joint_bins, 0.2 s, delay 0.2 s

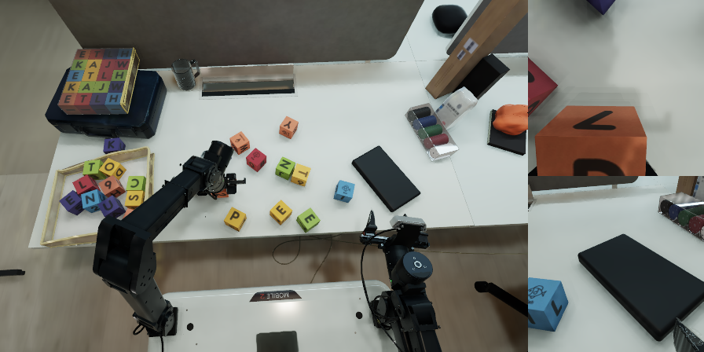R joints 1 3 1 -11 10 5, 239 -320 124, 96 -12 -26, -14 -99 -5, 88. L joints -26 106 76 -46 -7 -24, 367 157 61, 24 0 -97, 1 -100 1, 43. Camera 32 31 886, 41 -1 -91, -4 -100 0

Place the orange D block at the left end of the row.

128 128 128 128 128 128 255 128 129 125 132 128 128 105
